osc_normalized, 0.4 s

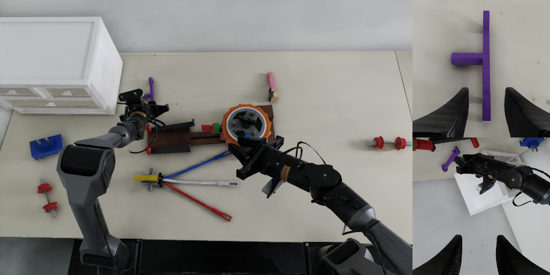R 251 -37 281, 52 77 -37, -65 64 41, 28. L 484 250 47, 73 -3 -68, 15 -97 20, 30. Camera -11 4 989, 37 5 -93, 2 -100 -4

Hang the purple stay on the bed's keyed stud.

[-0.042, -0.027, -0.040, -0.077, -0.080, 0.080, 0.41, 0.000, 0.000, 0.000, 0.000, 0.000, 0.000, 0.40]
